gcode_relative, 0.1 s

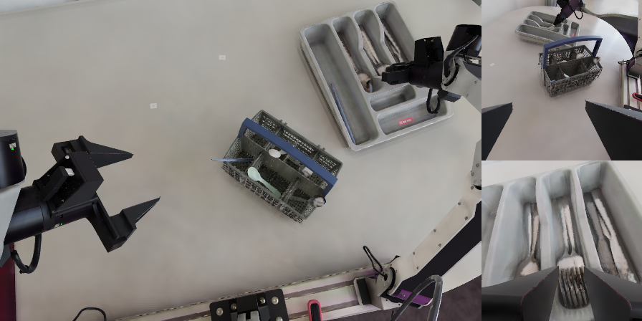R 495 -481 55, 60 9 -79, 1 -99 -10, 29. L 273 125 293, 28 -65 -70, -92 -40 1, 87. Camera 151 -11 761, 25 -5 -97, -19 -98 0

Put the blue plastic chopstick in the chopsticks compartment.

T1 G91 G1 X0.0 Y0.0 Z0.0 A0.0 B0.0 C0.0 S28.4
